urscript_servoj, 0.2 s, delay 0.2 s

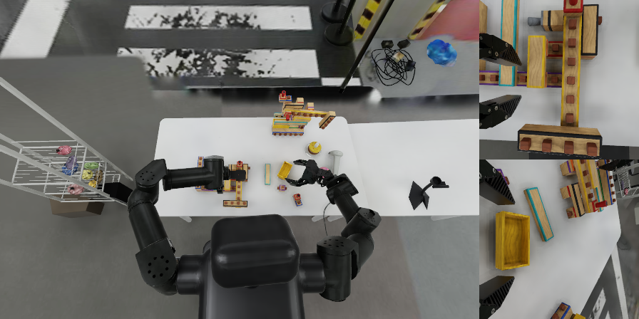R joints -30 -43 54 -50 -33 -16 44, 486 -248 46, 40 70 -59, 87 -50 -1, 106. L joints -79 31 -108 -102 36 64 -30, 391 124 85, 0 -1 -100, -100 2 0, 49. Camera 47 22 1337, 37 0 -93, -2 -100 -1
servoj([-0.5266, -0.7430, 0.9452, -0.8805, -0.5711, -0.2752, 0.7601]) # right
rq_move(0) # right
servoj([-1.3774, 0.5393, -1.8777, -1.7810, 0.6281, 1.1256, -0.5249]) # left
rq_move(138) # left

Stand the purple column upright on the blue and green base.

servoj([-1.3863, 0.5214, -1.9058, -1.7574, 0.6093, 1.0957, -0.5478]) # left
rq_move(136) # left
